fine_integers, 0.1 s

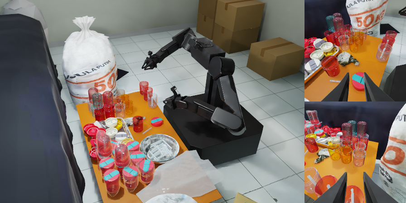R 299 -397 234, 89 38 -25, 40 -92 3, 27. L 316 90 237, 52 -79 -33, -84 -55 0, 24. Camera 920 1478 1268, -28 -77 -56, -94 35 0
29905,-39695,23432,-22658,-4924,-17644,2699,31641,8954,23668,19239,-10424,13757,2382

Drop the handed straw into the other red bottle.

29602,-39335,23397,-22626,-4791,-17463,2820,31657,8948,23680,19236,-10420,13764,2456
